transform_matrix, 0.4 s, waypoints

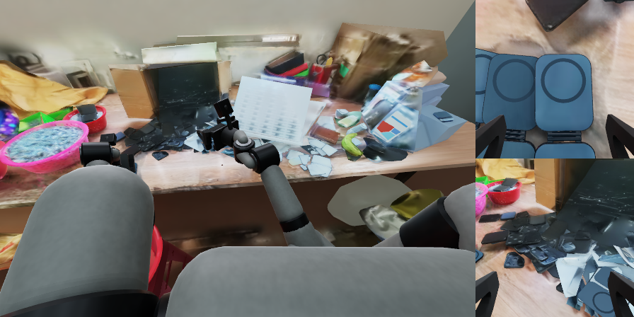R 558 158 213, 68 71 -17, 72 -69 -4, 84. L 512 507 57, 54 25 -80, 31 -95 -8, 77. Base. Camera 64 61 572, 70 0 -72, 0 -100 0
right matrix: 0.147 0.719 0.679 0.558 0.095 -0.694 0.714 0.158 0.985 -0.040 -0.170 0.213; gripper: 0.084
left matrix: 0.780 0.309 0.544 0.512 0.203 -0.948 0.247 0.507 0.592 -0.082 -0.802 0.057; gripper: 0.077
base: 0.000 0.000 0.000

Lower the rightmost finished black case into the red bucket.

right matrix: 0.146 0.719 0.679 0.558 0.095 -0.694 0.714 0.158 0.985 -0.040 -0.169 0.213; gripper: 0.085
left matrix: 0.779 0.316 0.542 0.528 0.202 -0.944 0.260 0.507 0.594 -0.093 -0.799 0.051; gripper: 0.076
